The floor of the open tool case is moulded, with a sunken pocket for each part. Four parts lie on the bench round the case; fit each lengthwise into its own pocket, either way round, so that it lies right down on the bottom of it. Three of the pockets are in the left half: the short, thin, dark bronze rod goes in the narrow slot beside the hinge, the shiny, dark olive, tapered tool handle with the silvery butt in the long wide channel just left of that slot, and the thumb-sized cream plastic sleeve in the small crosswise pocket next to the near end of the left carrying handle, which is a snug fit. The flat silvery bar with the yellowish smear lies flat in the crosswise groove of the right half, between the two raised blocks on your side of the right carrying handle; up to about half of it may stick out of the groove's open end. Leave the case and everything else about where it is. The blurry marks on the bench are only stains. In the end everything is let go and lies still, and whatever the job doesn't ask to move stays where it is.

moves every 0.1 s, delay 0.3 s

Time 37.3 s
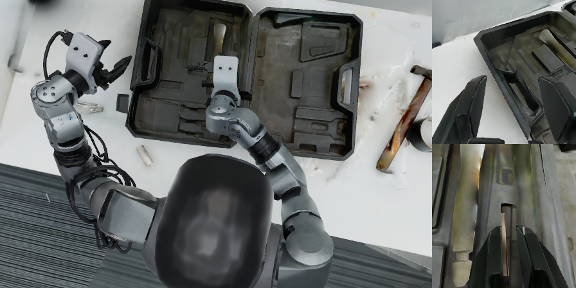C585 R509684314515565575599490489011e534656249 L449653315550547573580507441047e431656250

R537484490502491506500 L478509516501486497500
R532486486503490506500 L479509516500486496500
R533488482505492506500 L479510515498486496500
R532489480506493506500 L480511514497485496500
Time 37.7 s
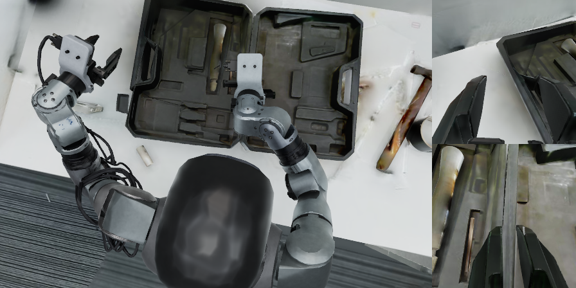C585 R519677312507565576600493496011e545655247 L443654319540540582587510453047e434660249

R520490488505495505500 L486508509498490498500
R520490488504497504500 L488509509497491497500
R525491484504498504500 L487509510497490497500
R537491479504499503500 L485511513497487495500
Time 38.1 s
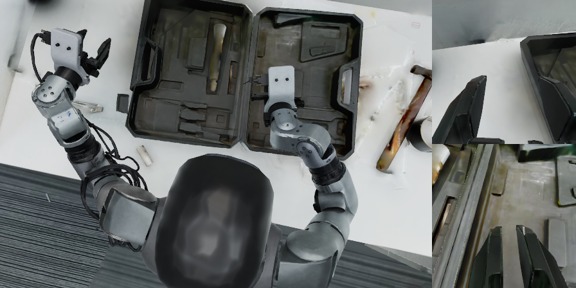C585 R531674306497561579600498506011e559654238 L436657324528539588594505468047e437661251

R523490488504499503500 L490509508497491497500
R524488489503500502500 L490509507497491497500
R528490484 L488508508497489497500
R538491477 L485509511497487496500
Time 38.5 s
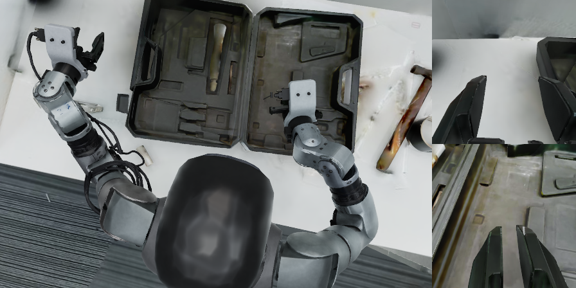C585 R539673299491559580599502510011e566652228 L431660328519540590598500480047e439661254

R524490486 L490507507497491497500
R525487488500502502500 L490508506497491497500
R529488484497502502500 L489508507497490496500
R538489477495504500500 L487509509497488495500
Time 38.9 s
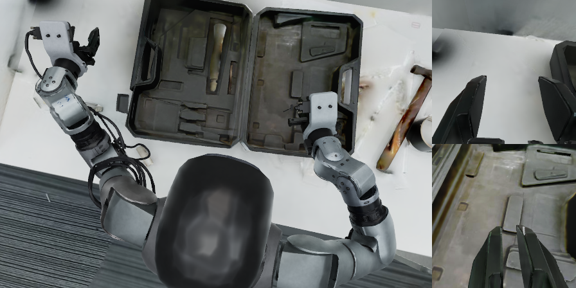C585 R548671293490558581599502510011e571647218 L427662331509542590600495492047e442661257

R526490486498503500500 L491507506498492497500
R526488487497503500500 L492508505498491498500
R530488484495503499500 L491507506498490497500
R539488477492505499500 L489507508498488496500
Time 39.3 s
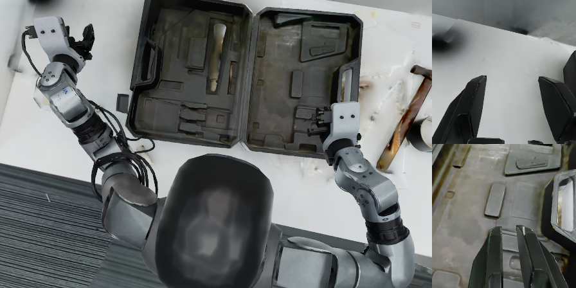C585 R557668286491562578600503509011e575640210 L422665333500545589599489506047e444660261

R528489486495504499500 L492505505498492498500
R528487486495505499500 L493506504498492498500
R531487483492505499500 L493506504498490497500
R539486477490506498500 L491507505498488496500
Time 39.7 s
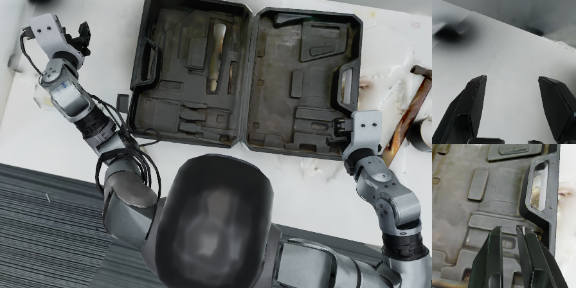C585 R566666280494568573600503506011e576633205 L418668335491548587597484519047e447659264

R528488486494505499500 L494504504498492498500
R529489485493505499500 L493505503497490498500
R533489482491506498500 L492506502497487497500
R532490483492506498500 L494505502498488497500
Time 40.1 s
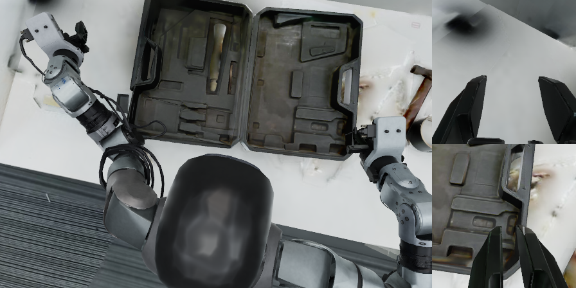C585 R574663274496574567600503503011e576628202 L415670335483550585593481530047e449658266

R526492487494505498500 L493507498497487497500
R523495489494505498500 L492507496496485496500
R518497492496504498500 L493507492495482496500
R512497496498503499500 L494507487494481496500
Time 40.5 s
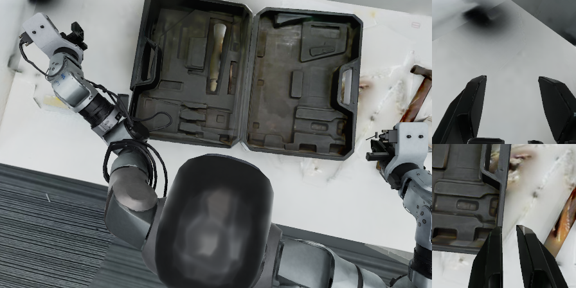C585 R581661269499580560600502499011e576623202 L411673335473554579586478545047e452657269

R507496499 L497506480493480497500
R506496499 L497502476493480498500
R506496499 L501501471492481498500
R506496499 L503500468491482499500
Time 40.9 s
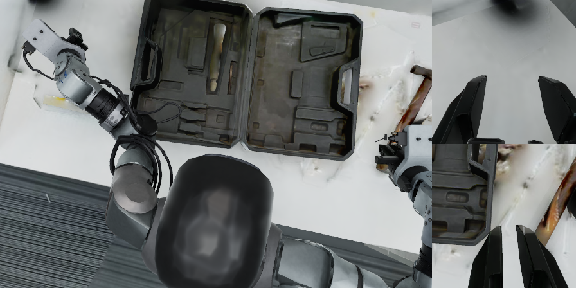C585 R585661266501583556600501497011e576622202 L408678330458563566570476567047e458655272

R506496500 L506499464490482499500
R506496500 L508497462490482498500
R506497500 L506494475493489499500
R505497500 L507495475493490499500
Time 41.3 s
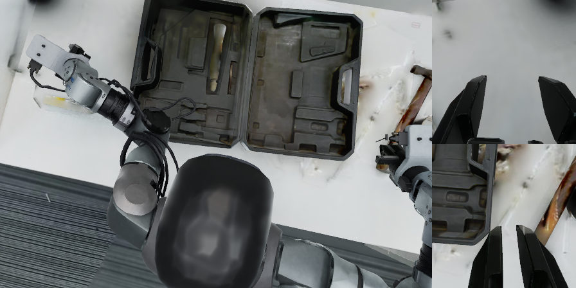C585 R585661266501583556600501497011e576622202 L409681319449571549554481582047e464654273

R505497500 L508495475493491500500
R505496500 L509494476494491500500
R505496500 L508494479495493500500
R505496500 L507494484496494500500
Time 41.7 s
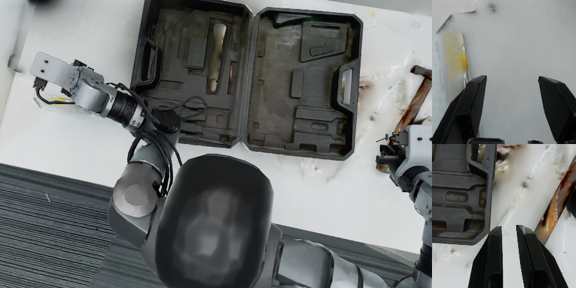C585 R585661266501583556600501497011e576622202 L411682308445577532538489592047e469653274

R505496500 L508494487497495500500e511492503
R505496500 L507494491497497500500e510491504
R505496500e499492498 L505494494498498501500
R505496500e499492498 L502494496499499501500
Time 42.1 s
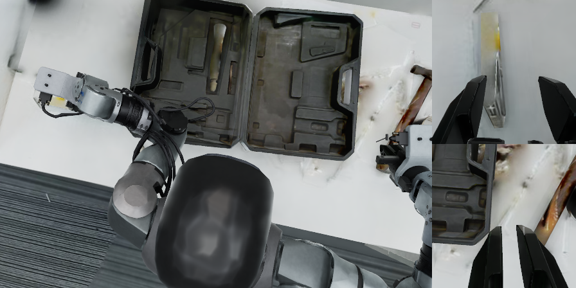C585 R585661266501583556600501497011e576621202 L413683297444581518526497596047e473653273

R504495501 L503494499500500501500
R504494502 L504494500500500501500
R504495501 L504495499
R504496501 L504496500500500501500
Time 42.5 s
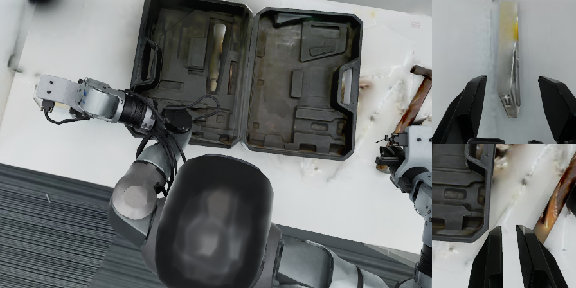C585 R585662265501584555600501496011e576620201 L414683294445582513522500598047e475651274

R504496501 L502494503e507492503
R504496501 L501494505e506492503
R504496500 L501493507501503502500
R504496500 L501494507501503502500
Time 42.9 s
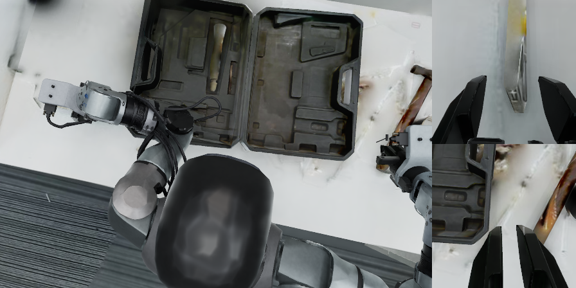C585 R585661266501583555600501496011e576620201 L415684291445583510520501598047e476651274

R504496500 L501493508501503502500
R505496500 L501493508501503503500
R505496500 L501493508501503503500
R504497501 L501492509502503503500
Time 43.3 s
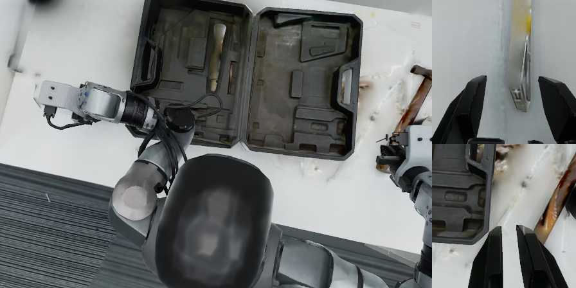C585 R585661266501583556600501496011e576620201 L415684290446583509519501598047e477650274

R503497501 L500492508502503502500
R503497501 L501493508502503502500
R502498501 L500492508501502502500
R502498501 L500492508501502503500
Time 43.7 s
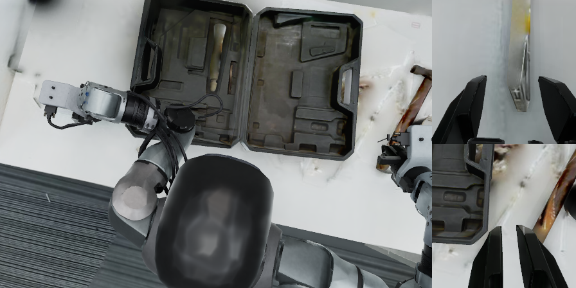C585 R586661266502583555600501496011e576620201 L416684291445583509519502598047e477650274

R502498500 L500492508502503503500
R502498500 L500492509502503503500
R503498500 L501492509502503502500
R503497500 L501492509502503502500
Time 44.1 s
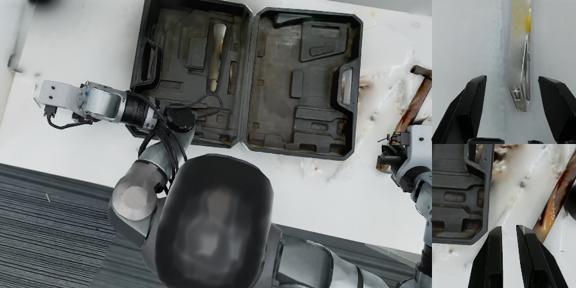C585 R586661266502583556600501496011e576620201 L415684291445583509519502598047e477650274

R503497500 L501492509502503502500
R503498500 L500492509502503503500
R502498500 L500492509502503503500
R502498500 L500492509502503503500
R503498500 L501492509502503502500
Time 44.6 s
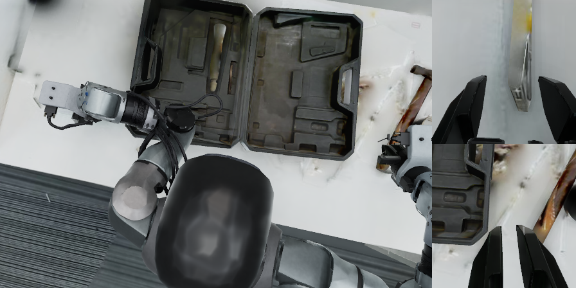C585 R586661266502583556600501496011e576620201 L416684290446584509519502598047e477650274

R503498500 L501492509502503502500
R503498500 L501492509502503503500
R503498500 L500492509502503503500
R503498500 L500491509502503503500
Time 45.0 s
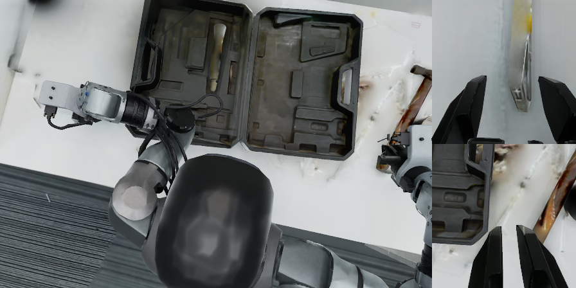C585 R586661266502583556600501496011e576620201 L416684290446584509519502598047e477650274

R503498500 L500491508502502503500
R503498500 L500491508502502502500
R503498500 L499496511502503503500
R502498501 L499501514503503503500
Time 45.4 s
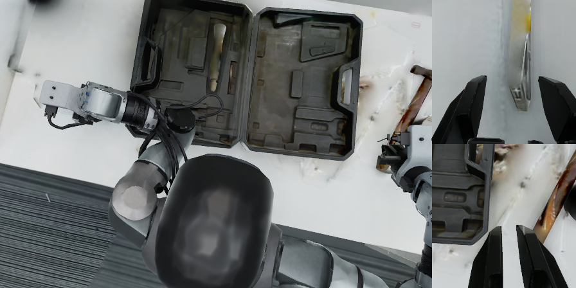C585 R586661266502583556600501496011e576620201 L416684291445583509519502598047e477650274

R501498501 L499507516503503504500
L500509517504503503500
L501504515504503503500
L500503512503503503500
L501502511502503502500
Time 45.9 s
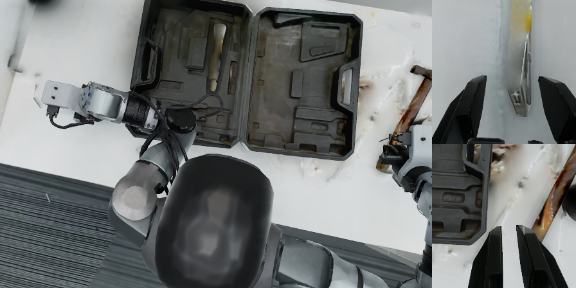C585 R586661266502583556600501495011e576620201 L415688292444582509519502598047e478651274

L501503510502503502500
L501501511502503502500
L501500510502503502500
L501501511502503502500
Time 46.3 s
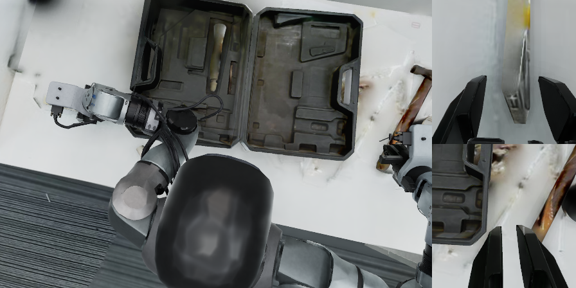C585 R586660266502583556600501495011e576620201 L415691292444582510519501598047e479652273

L501499510502503502500
L501498511503503502500
L501497510503503502500
L502496511503504502460
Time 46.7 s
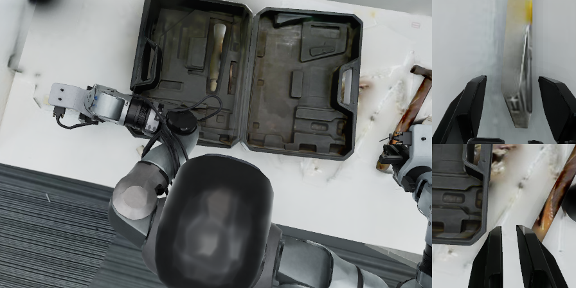C585 R586660266502583556600501495011e576620201 L415694292444582509519502598047e479652272

L502494511502504502460
L502494510502503502467
L502494510502503502473
L502494510502503502473
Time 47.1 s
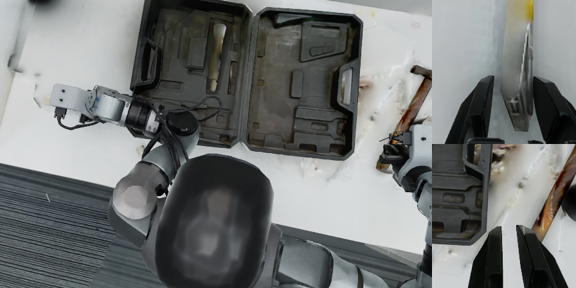C585 R587660266502583556600501495011e576620201 L415695292443582510519501598031e479653272

L502494510502503501473
L502494510502503501490
L502494510502503501490
L502494510502503501490
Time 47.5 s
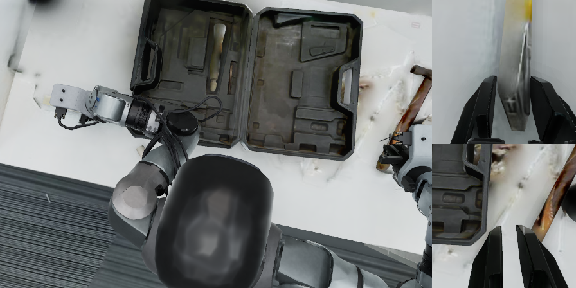C585 R587660266502583556600501495011e576619201 L415695292443582510519501598028e479653272

L502494510502503501490
L502494510502503501490
L502494510502503501490
L502494511502503501490
L502494510502503502490
L501494508502502502490
L500494506502502502490
L499495505
L499495505
L498495504
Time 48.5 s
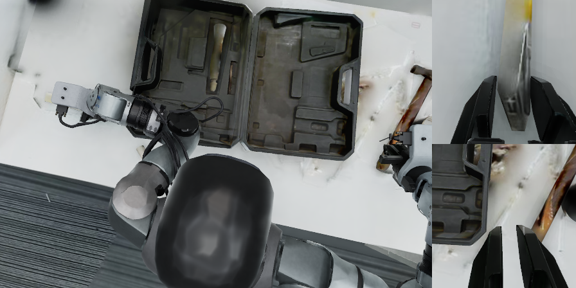C585 R587660266502583556600501495011e576619201 L415695293444582511521501598028e479653271

L498495504
L498495504
L498495504
L498495504
L499496503
L499497502
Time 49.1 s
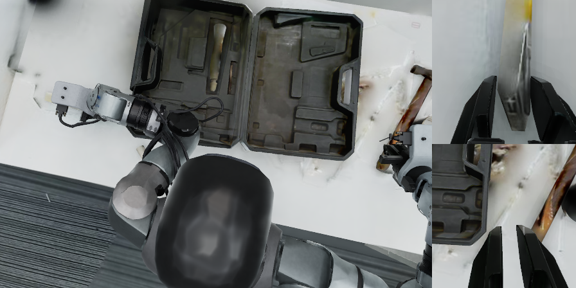C585 R587660266502583556600501495011e576619201 L416694294443582511521501598028e479653271

L499498501
hold
hold
L500491501
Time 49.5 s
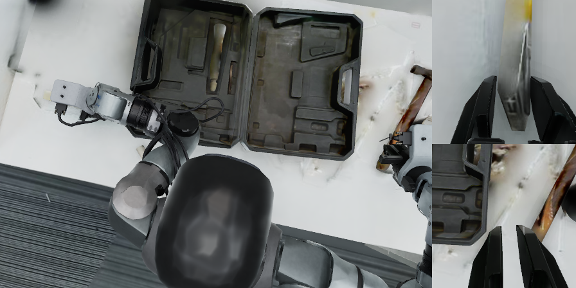C585 R587660266502583556600501495011e576619201 L415693294443581512522501598028e479652272

L500483501
L501477514502505502490
L501476525503510504490
L504478537505515506490
L506481541505518506490
L506486532504514505490
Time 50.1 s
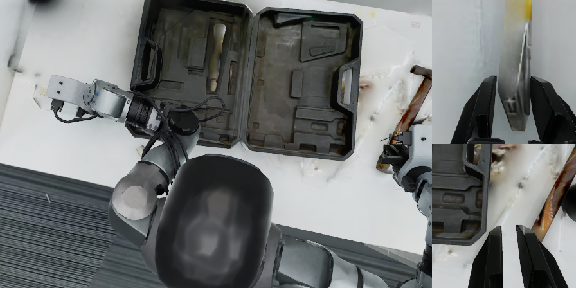C585 R587660266502583556600501495011e576619201 L415688297442580516525499597028e479652273

L506487531504515505490
L508488534505517505490
L506490527504513504490
L509490528504514504490
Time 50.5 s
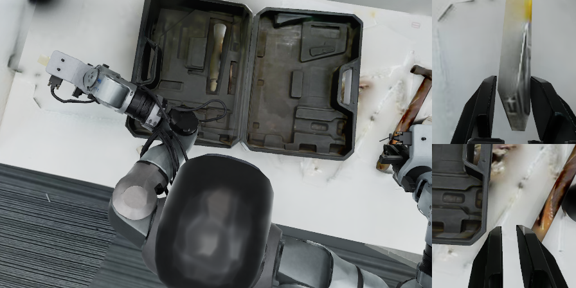C585 R587660266502583556600501495011e576619201 L417682309441575531542495591028e478651273

L511488532505517504490
L515486537507521505490
L518486538507522504490
L522487535507522504490
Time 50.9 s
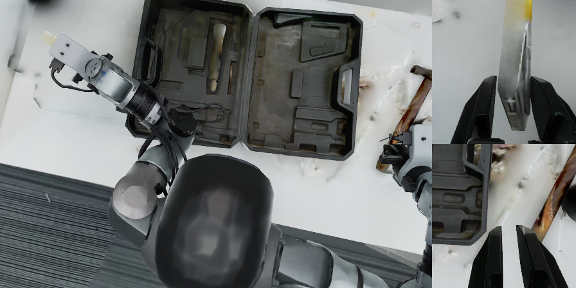C585 R587660266502583556600501495011e576619201 L420678320445569546559493580028e476652273

L523486534507522504490
L526488530506523503490
L527487528506523503490
L529488524505523503490
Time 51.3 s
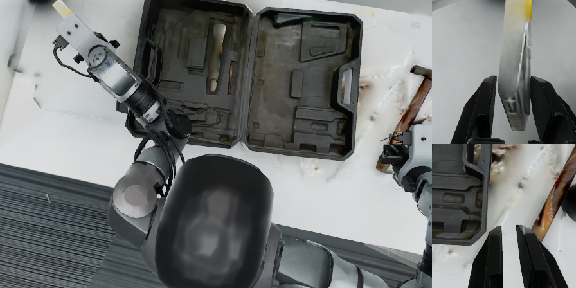C585 R587660266502583556600501495011e576619201 L425675331455564562576491564028e474653273

L532490521504522502490
L534491517504522502490
L536491514503522502490
L537492510503523503490
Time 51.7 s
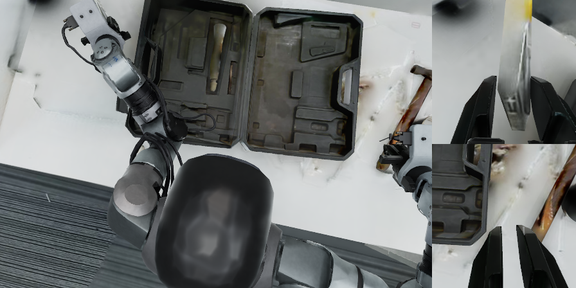C585 R587660266502583556600501495011e576619201 L434671340471558576591491541028e471655272

L537491508503522503490
L540493504503522502490
L540491503504522502490
L540491500503522503490
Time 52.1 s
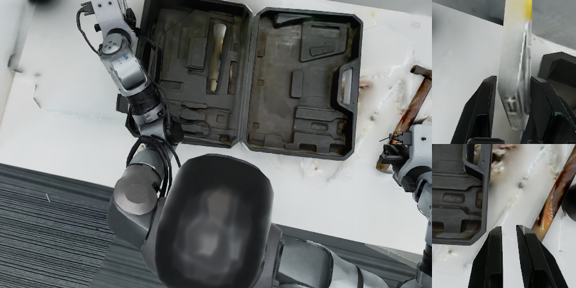C585 R587660266502583556600501495011e576619201 L447669344491555583599494514028e469656271

L541491498503522503490
L541491496503521503490
L542493494503521503490
L527494496502513501490
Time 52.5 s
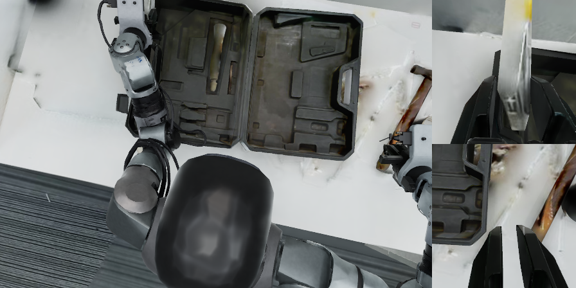C585 R587660266502583556600501495011e576619201 L463667344515553583599499483028e467658270

L527495495502513501490
L529495493502515502490
L525495493502513501490
L526495492502513501490
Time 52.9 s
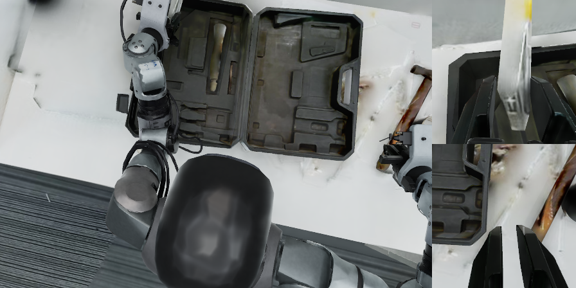C585 R587660266502583556600501495011e576619201 L474667342529553580593502464028e467659269

L530495490502514501490
L527496491502513501490
L528496490502513501490
L531497487502515502490
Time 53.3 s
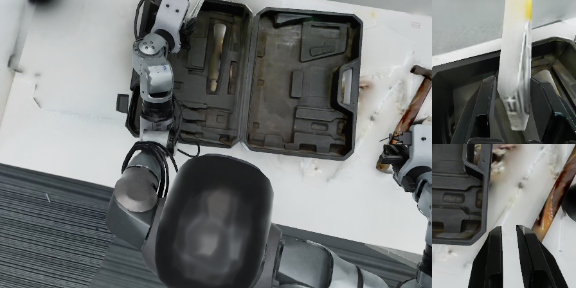C585 R587660266502583556600501495011e576619201 L485666339541554574586505449028e467660268

L528497489502513501490
L529498487501513501490
L531498485501514501490
L528498485500513501490
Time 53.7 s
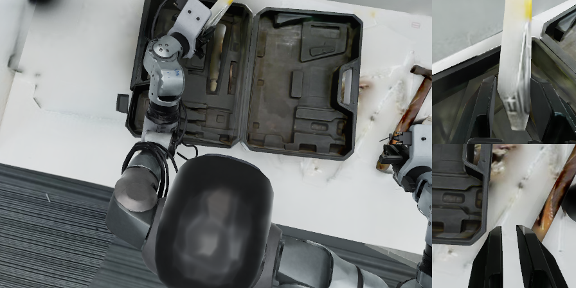C585 R587660266502583556600501495011e576619201 L496667335552555566574509434028e468660268

L529497484501513501490
L531497482500514501490
L529496484500513501490
L528497482500513501490
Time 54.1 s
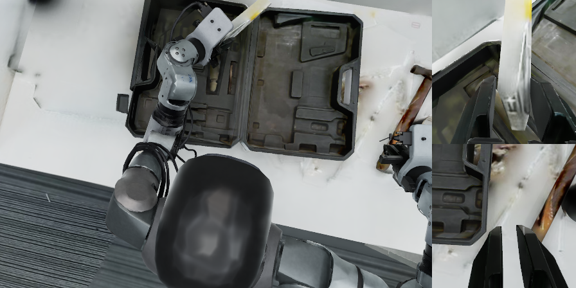C585 R587660266502583556600501495011e576619201 L506668329560557556561511422028e469660268

L529501479499513502490
L527500480499513501490
L527501478498513502490
L526502476497513503490
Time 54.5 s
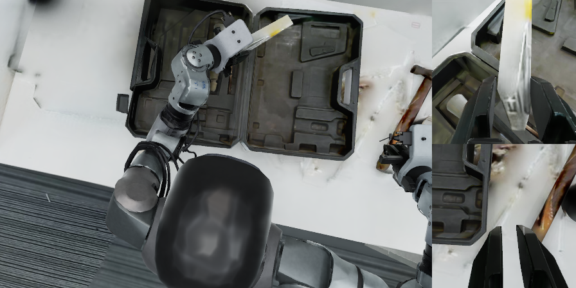C585 R587660266502583556600501495011e576619201 L516669322566560544546513412028e470660268

L525502476497512503490
L523504475496511503490
L523505473496511504490
L522505474496511504490
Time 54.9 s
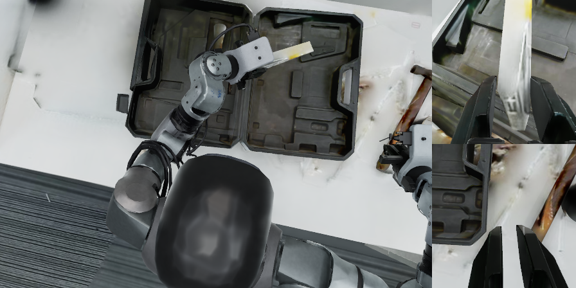C585 R587660266502583556600501495011e576619201 L526671313570565530529512405028e473659268

L521506473496511505490
L519508471495510505490
L518507470495510505490
L515507475495508505490
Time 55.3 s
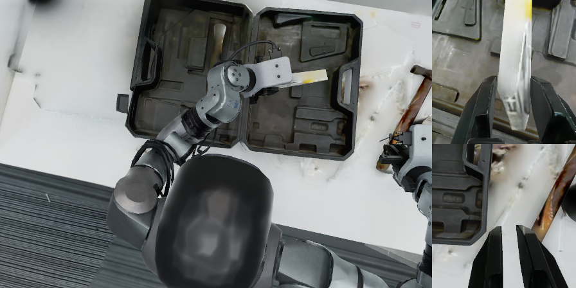C585 R587660266502583556600501495011e576619201 L534675302568571516513510401028e476658267

L512505481496506504490
L509504485496504503490
L507502488497503502490
L506499492
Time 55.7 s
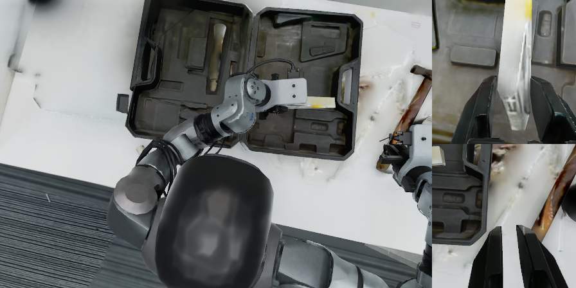C585 R587660266502583556600501495011e576619201 L540680291562578502498505400028e480657267

L506499494498501500490
L505499496
L505500497498500499490
L505499497498500499490
